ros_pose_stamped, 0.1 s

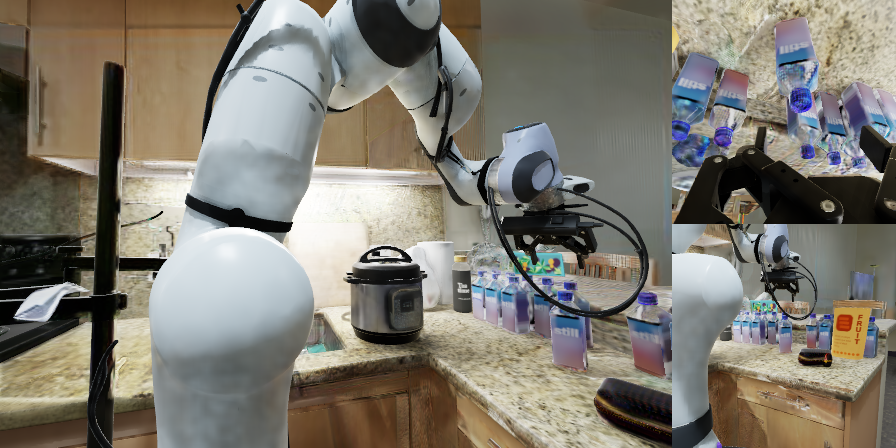R 742 -82 250, 53 -2 -85, 3 100 0, 85. Camera -77 -273 334, 61 79 3, 79 -61 -2
pose: {position: {x: 0.7416, y: -0.0816, z: 0.2497}, orientation: {x: 0.016, y: 0.961, z: -0.006, w: 0.275}}
gripper: {position: 0.0853}

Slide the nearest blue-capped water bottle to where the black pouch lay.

pose: {position: {x: 0.7453, y: -0.0817, z: 0.2497}, orientation: {x: 0.016, y: 0.961, z: -0.006, w: 0.274}}
gripper: {position: 0.0856}
